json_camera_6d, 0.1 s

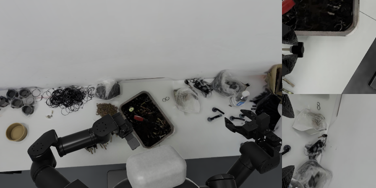R 468 99 1161, -35 -48 81, 91 -39 16, 92. L -78 225 1265, 8 38 92, -82 55 -15, 18. Camera 1341, 0 -36 -93
{"right": {"position": [0.468, 0.099, 1.161], "rotation": [-0.235, -0.788, -0.569, 0.907, -0.388, 0.164], "gripper": 0.092}, "left": {"position": [-0.078, 0.225, 1.265], "rotation": [0.562, 0.747, -0.357, -0.823, 0.547, -0.152], "gripper": 0.018}}

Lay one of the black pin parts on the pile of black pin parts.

{"right": {"position": [0.468, 0.099, 1.161], "rotation": [-0.235, -0.788, -0.569, 0.907, -0.388, 0.164], "gripper": 0.092}, "left": {"position": [-0.172, 0.225, 1.273], "rotation": [0.618, 0.711, -0.334, -0.783, 0.596, -0.180], "gripper": 0.011}}
